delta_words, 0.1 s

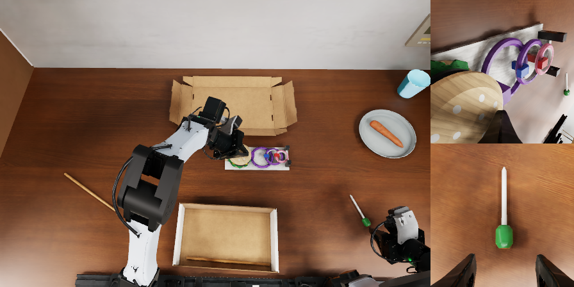R 451 812 110, -20 77 60, 95 1 30, 47. L 85 811 343, 73 68 -7, 68 -73 -3, 0. Camera 868, -1 91 42, 100 1 0

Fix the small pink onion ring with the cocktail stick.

R up 2 away 2 tipaway 1 close 1 L left 12 down 10 away 6 ccw 2 tipleft 3
